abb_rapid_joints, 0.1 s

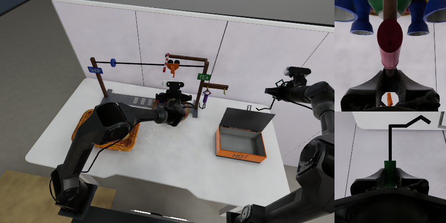R joints -20 98 -83 26 37 -36, 475 -414 273, 73 2 -69, -2 100 1, 17. L joints -49 127 -89 -88 -54 61, 493 30 186, 93 17 -32, -18 98 3, 18. Camera -95 -26 758, 62 8 -78, 17 -98 3
T_ROB_R: MoveAbsJ [-19.7,97.6,-82.8,26.2,37.2,-35.8], vmax, fine, tool0;
T_ROB_R: g_MoveTo 17.4;
T_ROB_L: MoveAbsJ [-48.6,127.2,-88.6,-88.1,-53.9,61.3], vmax, fine, tool0;
T_ROB_L: g_MoveTo 17.9;

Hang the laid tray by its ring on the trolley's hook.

T_ROB_R: MoveAbsJ [-19.9,97.4,-81.9,27.5,35.0,-37.4], vmax, fine, tool0;
T_ROB_R: g_MoveTo 0.0;
T_ROB_L: MoveAbsJ [-48.5,126.0,-90.6,-88.0,-55.6,62.4], vmax, fine, tool0;
T_ROB_L: g_MoveTo 0.0;
